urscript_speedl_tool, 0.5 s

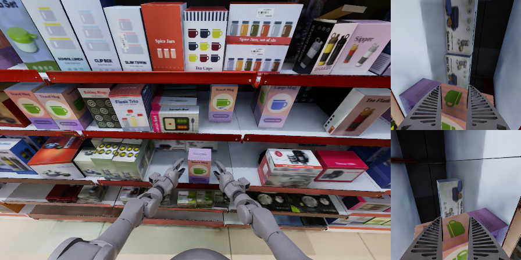R 119 774 549, -30 36 89, -2 93 -38, 60. L -76 770 566, 39 35 86, 2 -93 37, 59. Camera 585, 0 66 75, 100 0 0

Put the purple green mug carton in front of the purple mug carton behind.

speedl(in_tool([-0.039, 0.002, 0.013, 0.00, 0.00, 0.00]), a=5) # right
rq_move(129) # right
speedl(in_tool([-0.040, -0.002, 0.012, 0.00, 0.00, 0.00]), a=5) # left
rq_move(128) # left
